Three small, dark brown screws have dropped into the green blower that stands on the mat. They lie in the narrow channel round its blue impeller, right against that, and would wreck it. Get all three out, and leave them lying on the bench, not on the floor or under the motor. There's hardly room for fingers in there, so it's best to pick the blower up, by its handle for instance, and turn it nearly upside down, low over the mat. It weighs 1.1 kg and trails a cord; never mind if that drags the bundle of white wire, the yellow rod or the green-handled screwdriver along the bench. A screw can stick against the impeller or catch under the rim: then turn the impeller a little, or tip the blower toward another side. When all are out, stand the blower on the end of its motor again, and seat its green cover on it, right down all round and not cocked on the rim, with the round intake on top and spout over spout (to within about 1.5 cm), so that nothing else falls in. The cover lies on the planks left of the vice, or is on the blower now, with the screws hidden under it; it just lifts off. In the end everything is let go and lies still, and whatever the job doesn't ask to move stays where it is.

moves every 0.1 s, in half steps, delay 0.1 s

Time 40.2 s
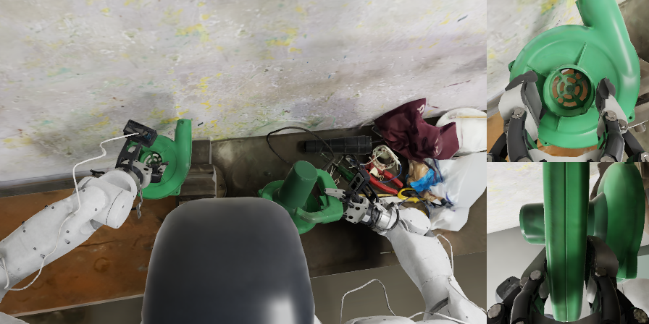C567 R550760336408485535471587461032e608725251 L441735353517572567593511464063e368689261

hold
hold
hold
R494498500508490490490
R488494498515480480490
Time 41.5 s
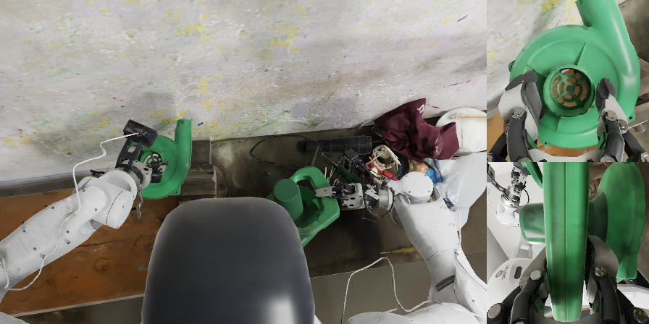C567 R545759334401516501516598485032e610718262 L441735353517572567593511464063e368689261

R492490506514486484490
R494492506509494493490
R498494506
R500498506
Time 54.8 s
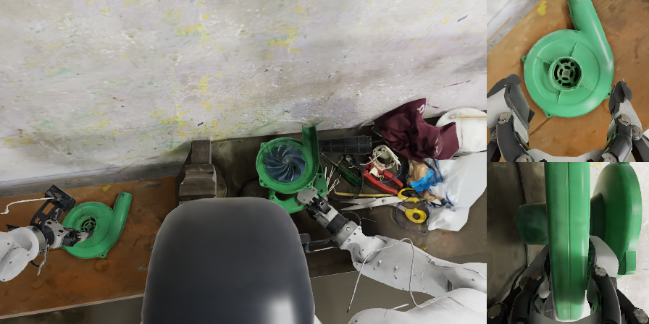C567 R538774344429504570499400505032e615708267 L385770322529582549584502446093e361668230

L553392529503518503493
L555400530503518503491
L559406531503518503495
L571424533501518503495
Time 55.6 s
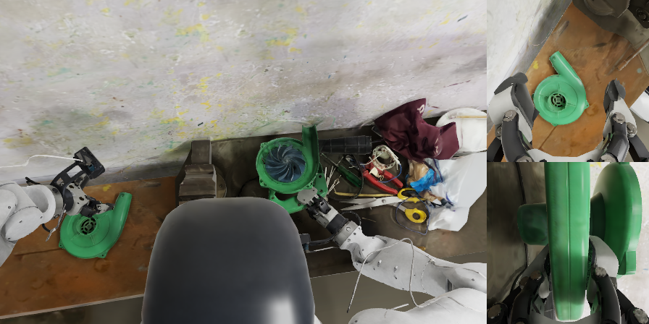C567 R538774344429504570499400505032e615708267 L411741333536584540569505428082e361672235

L567488532502512501500
L567492532501510503500
L571494533502510501500
L545494522502508501500e514548539
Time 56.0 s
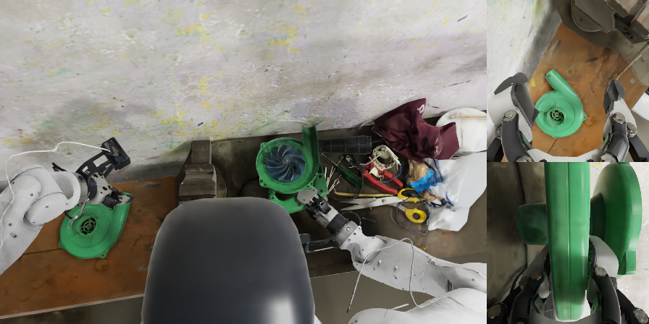C567 R538774344429504570499400505032e615708267 L424740338538585537563506423082e363682245

L545498522500508500500e518550540
L557500526500508500500
L572500529500510500500
L544496519500506500500
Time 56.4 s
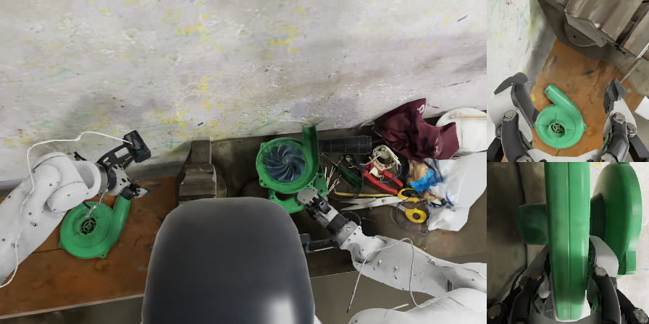C567 R538774344429504570499400505032e615708267 L435740343540585535558506419081e367691255

L544498519500508500500
L555500525501510503500
L572498529499512502500
L544498519499506502500
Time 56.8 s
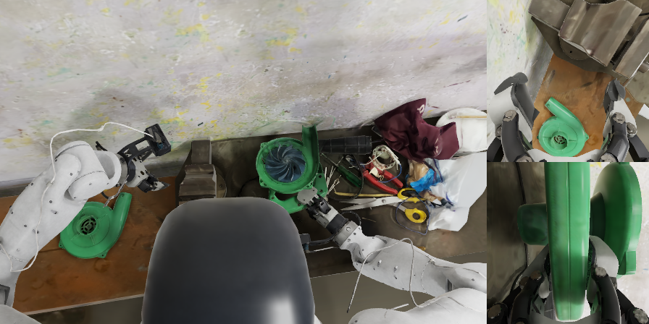C567 R538774344429504570499400505032e615708267 L446740347541585532553507415081e372697265

L543496521502506501500
L555500525499508502500
L572500529499512502500
L544498519499508502500
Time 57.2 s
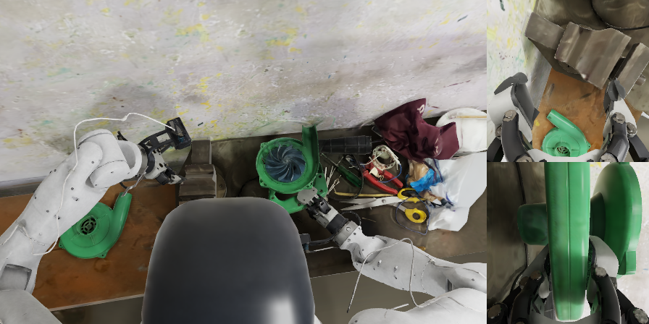C567 R538774344429504570499400505032e615708267 L457739352542586529547507412081e380700274

L542498519500508500500e526486536
L555500525499508502500e535484546
L571500529501512503500
L544498519501508503500
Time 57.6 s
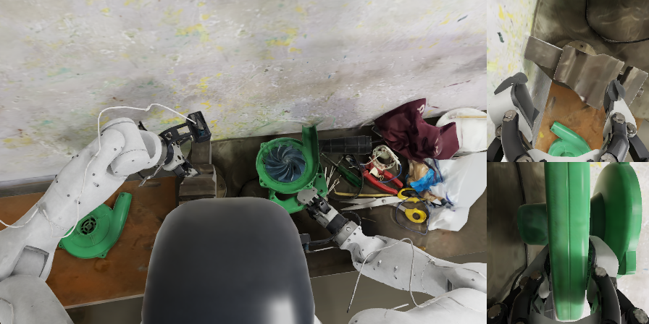C567 R538774344429504570499400505032e615708267 L468739356543586526541507409081e387699283

L541500521499506502500
L554500527499508502500
L571500529499512502500e556478547
L540500518499506502500e530474529
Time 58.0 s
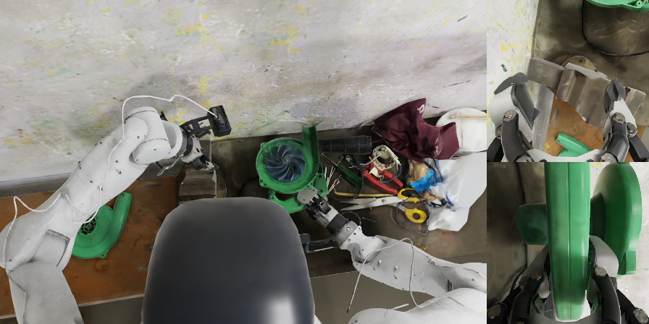C567 R538774344429504570499400505032e615708267 L479740360544587523535507407081e396698290

L540504520501506503500
L552508527499508502500
L560508523499510502500
L557516526499508502500
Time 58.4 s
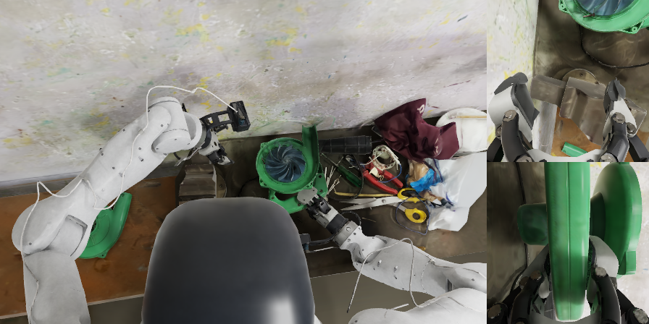C567 R538774344429504570499400505032e615708267 L489741364544587520530507405081e405695296

L559526527499508502500
L545522518
L535522514499504502500
L535526516
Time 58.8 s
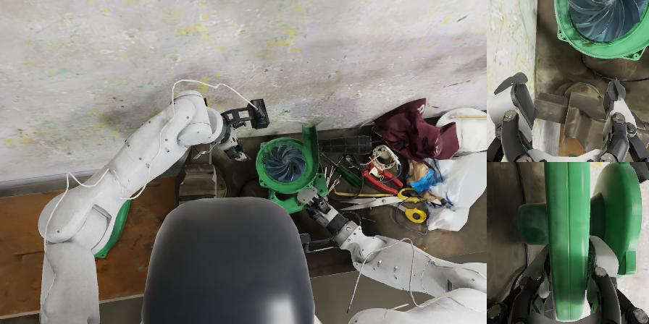C567 R538774344429504570499400505032e615708267 L499745368544588518525507403081e416695300

L535528514499504502500
L518518508
L514512509
L516514510502502501500
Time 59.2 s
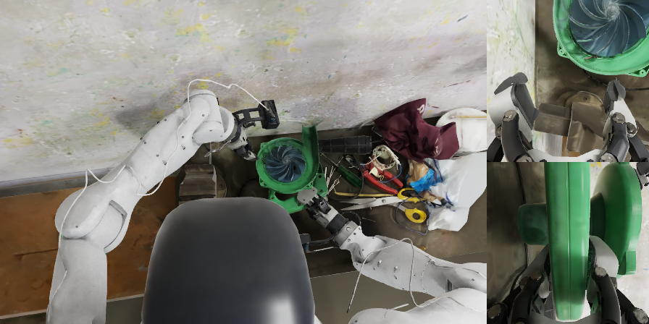C567 R538774344429504570499400505032e615708267 L504749370544588516523507403081e424695302

L519514507
L513512506
L511508506500502500500
L509508505
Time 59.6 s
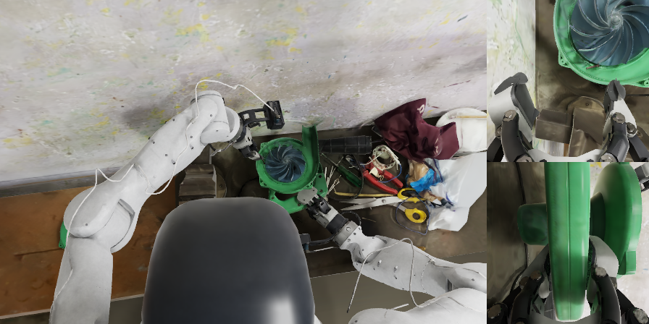C567 R538774344429504570499400505032e615708267 L508751371544588516521507403081e427695302

L508508507
L509508505
L509506505
L503504503
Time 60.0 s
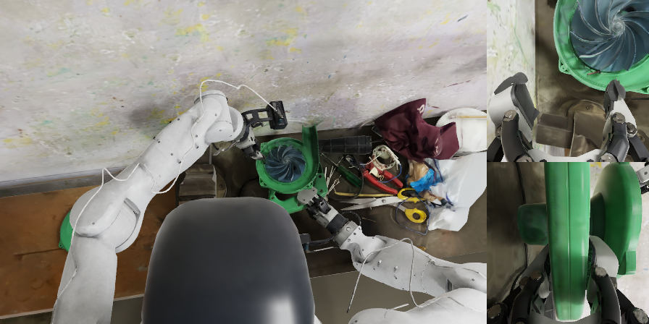C567 R538774344429504570499400505032e615708267 L510753372544588516520507402081e430695302

hold
hold
hold
L477480494
L457460485500496500500
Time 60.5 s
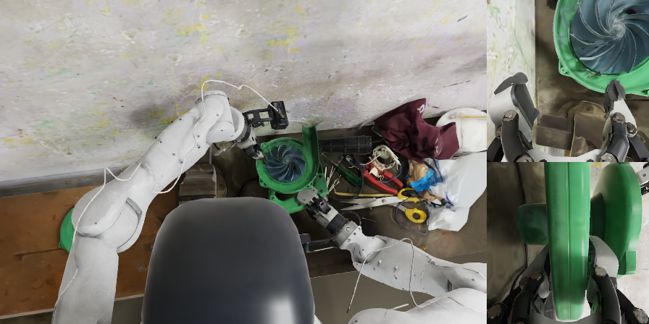C567 R538774344429504570499400505032e615708267 L510753372544588516520507402081e429695302

L446448484501492498500
L469464487
R498494499491506495490 L464472483501494498500
R498488499484512490490e521476471 L451470477498492499500
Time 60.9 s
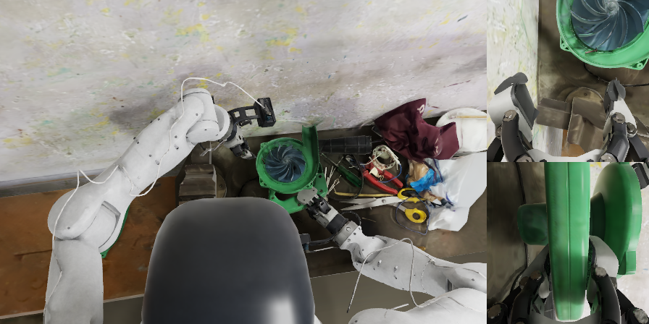C567 R538774344430506571498400507032e615707266 L501745369544588518524508403081e419694301

R498476499483514488490e523472470 L438464478500490500500
R498472499484514490490 L436474476501490498500
R498478495482514490490 L434486471501490498500
R496476499482514490490 L430494469501490498500
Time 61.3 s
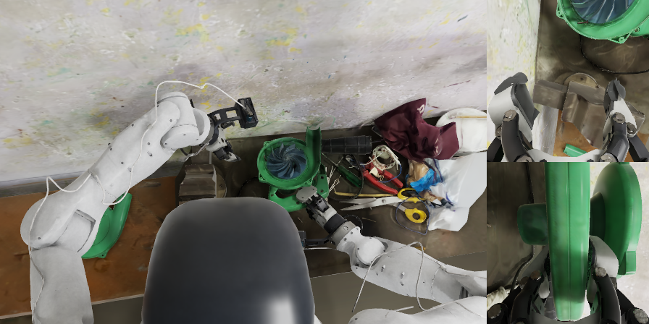C567 R538772343438522576491403521032e619702261 L489739364543588521531507405081e407694297

R497478503491508495490 L458496481501494498500e452488479
R495478502491506495490 L457500483498492499500e453486477
R497484501486510493490 L443500476500490500500
R498478499482514492490 L427500473500488500500
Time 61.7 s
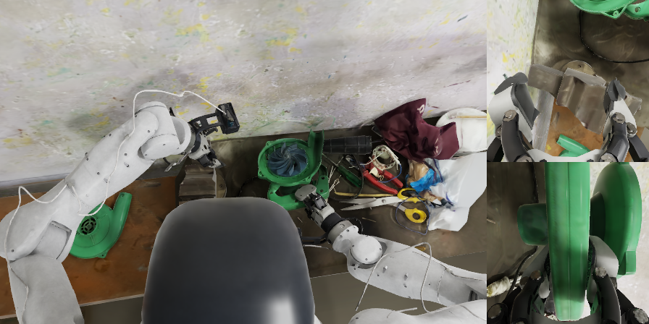C567 R538770343446533577488406532032e621698260 L479738360543587523536507407081e396693292

R495480502489508494490 L452502479501494498500
R494480500491506495490 L454502480501494498504
R496484499486510493490 L443502476499490497500
R496482499482512492490 L427502473498486499500
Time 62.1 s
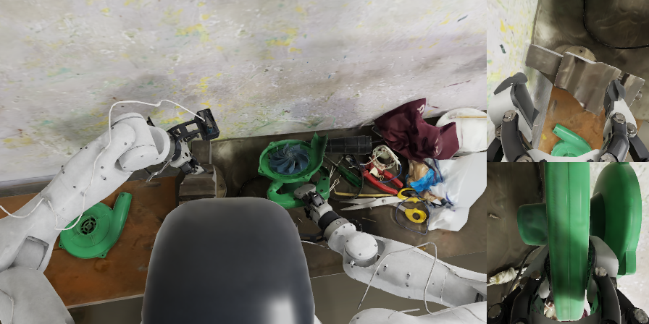C567 R538767342453544577486411543032e622696259 L468738356542587526541507409083e386693285

R493480502489508494490 L453502482500492500500
R493482502491508495490 L454502480501494498500
R496486499485510495490 L443502474501490498500
R492486497481510493490 L425502472500488500500
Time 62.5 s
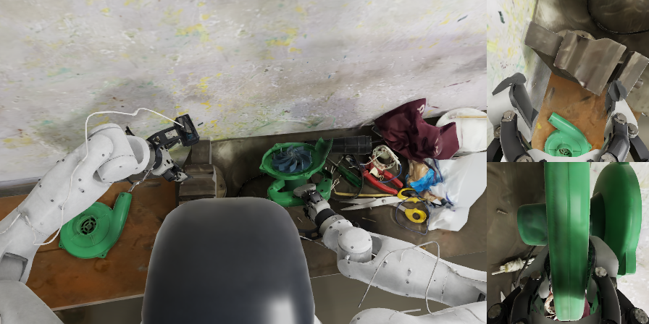C567 R538765342462555575487417554032e622695260 L457738352541587529547507412085e378692276

R489484501489506496490 L454502480498492499500
R490484503491506497490 L454502480499492497500
R494488498485510495490 L443502474501490498500
R492488497481510493490 L425502472500488500500
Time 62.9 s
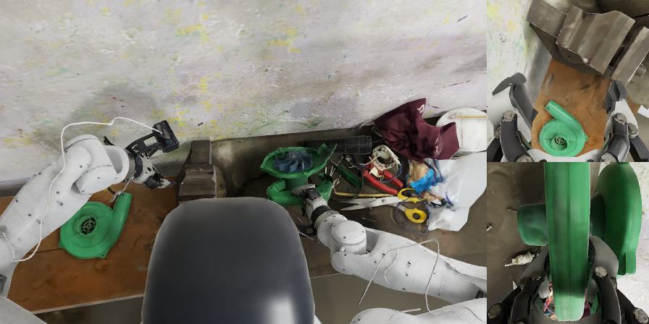C567 R537764341469564570489424564032e621695262 L446738347540586531553506415085e371689267

R489486501489504496490 L452502479498492499500
R491486501490506499490 L452502479500492500506
R494492498484510497490 L443502474501492498506
R492492497480510495490 L428502471498488499500
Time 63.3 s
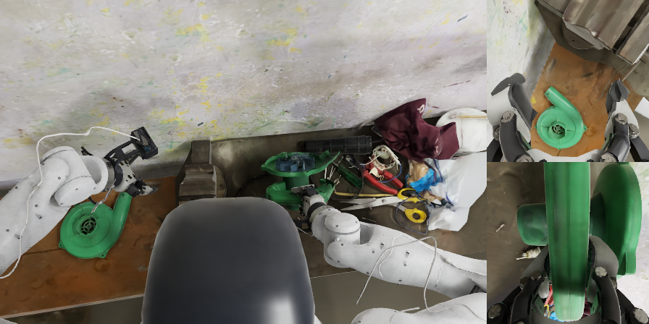C567 R537763339476573564493433574032e619696265 L435739343538586534558506419088e366685257

R490490503489504496490 L452502481498492499500
R494490504491506497490e488518517 L453502482500492500500
R498496499483510494490e484522522 L443502474501490498500
R495500496479510495490 L428504471500488500500
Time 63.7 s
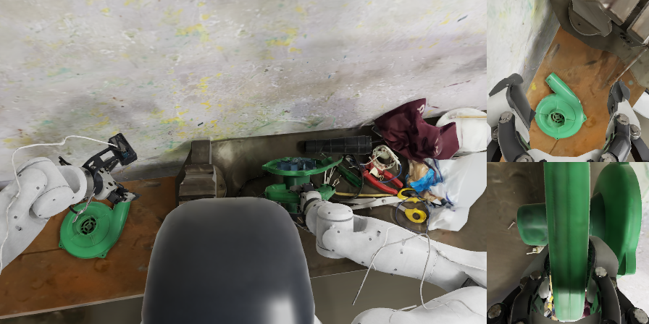C567 R536761339482580557497442581032e617699270 L424739339537585536563506423090e363680247

R492498497486504497490 L450504479498492499500
R495490502489506494490 L453508477498492499500
R498492499482508490490 L443512474501490498500
R494492500480508491490 L433516473498488499500
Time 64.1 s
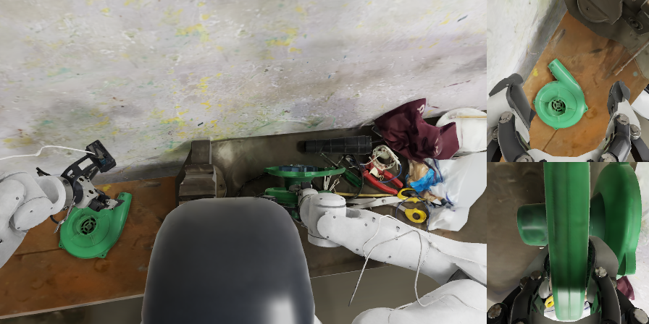C567 R535762337488588547502453588032e613701275 L413739335536585539568505427090e361674238

R492486504478508490490 L438528472498488499500
R495482502474508489490 L439536475498488499500
R494484504482506492490e474476546 L449534476497490501500
R496482505482506492490e475448553 L458542481498490499500
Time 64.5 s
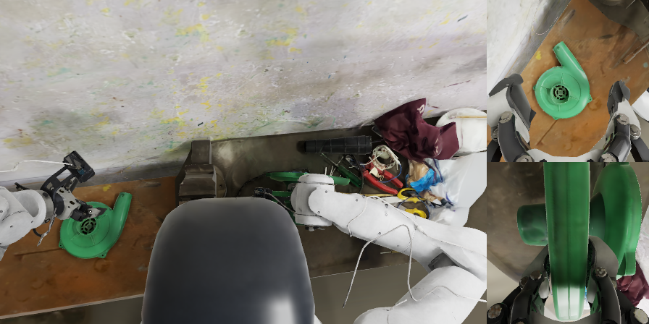C567 R534760335497595531507469595032e607701284 L401744330533585542573505432090e361668230

R502484501475506487490 L460554482498490499500
R502486505481504487490 L466548482498490499500
R505486510481504489490e472432543 L470550483498490499500
R505488504474506489490 L467560484498490499500
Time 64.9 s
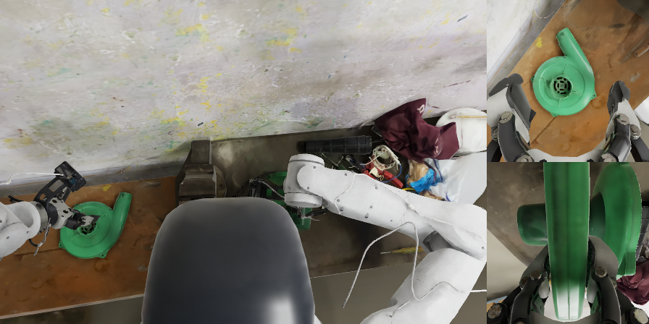C567 R533757334503599515512485598032e602691294 L395752327531584544577504437090e362667228

R507488509481506489490 L472554484498492499500
R509488511481508493490e474454525 L474554485498492499500
R509492503473512497490 L469560485498490499500
R509494505480510497490 L474554485498492499500
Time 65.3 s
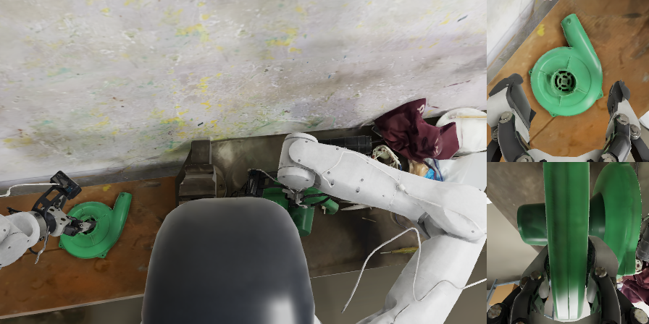C567 R533755334507600497518501598032e597681299 L389763325529584546581504441090e361668229

R512494508481512500490 L474554485498492499500
R511494504475514504490e483470511 L470562488500490500500
R513494506480512502490 L474556485498492499500
R514494509478514503490 L487528489
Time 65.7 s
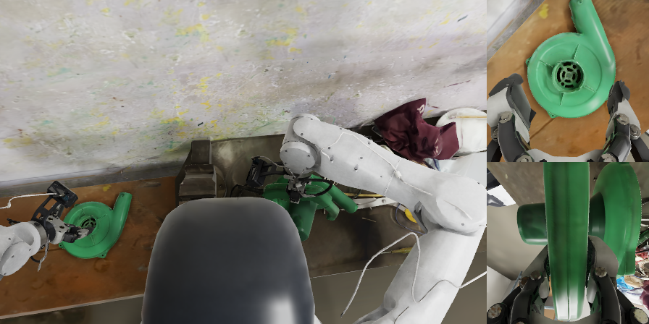C567 R534754334504598482528517594032e593676302 L384773323527584548584503446090e361670231

R513496505470516507490 L497506497
R514500507470520508490
R518502510471522509490
R518504508470522513490
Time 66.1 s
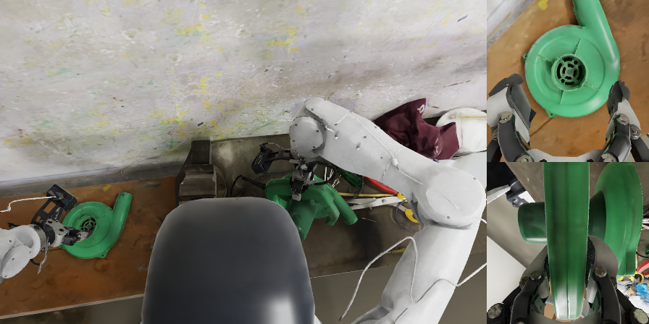C567 R535753335494593463539537585032e590673304 L382775322527584547585503447090e361671231

R518506508472524514490e480484510
R518508508478526516490
R516510508481526517490
R513514505480528521490e504512499
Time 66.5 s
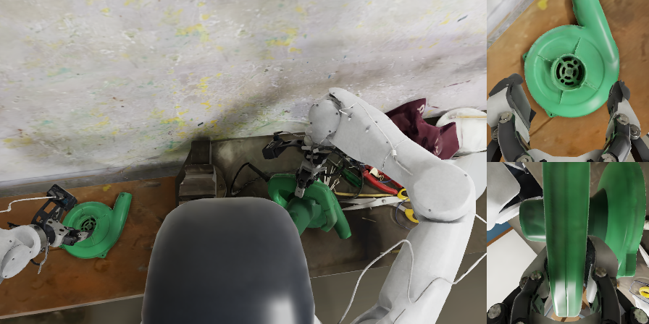C567 R537753336476583450547555568032e587672305 L383775322527584547585503447090e361671231

R516518503480528521490
R515520505482528521490
R512520502482528521490
R513522500484530522490
